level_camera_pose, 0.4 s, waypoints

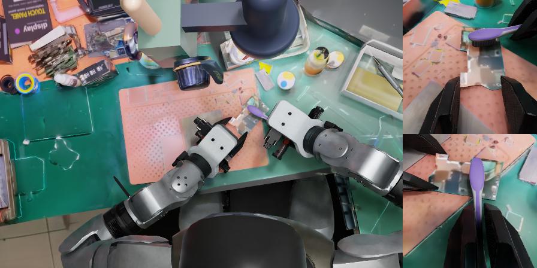R 23 847 49, -62 70 35, 53 5 84, 7. L -41 853 37, 54 59 60, 73 2 -68, 35. Camera 865, -13 99 3, 99 13 0
R506712262438570535553505584007 L490713259554559560573502432035

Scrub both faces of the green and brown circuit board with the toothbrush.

R508711265440570538555502583000 L490713259554559560573502432000
